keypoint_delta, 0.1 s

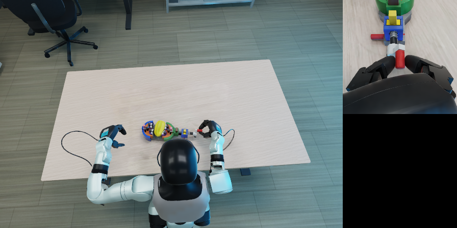R 144 1037 447, -72 69 8, 11 0 99, 14, tips -10 72 124, -9 93 122, -47 42 56. L -263 931 360, 50 87 -1, 2 0 100, 47, tips 13 52 127, 14 108 132, 46 40 54. Camera 1105, -2 88 47, 100 2 0

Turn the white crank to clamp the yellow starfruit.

R502508505498498513495498486t500500500i500500500m500500500 L500500500500500506500500494t500500500i500500500
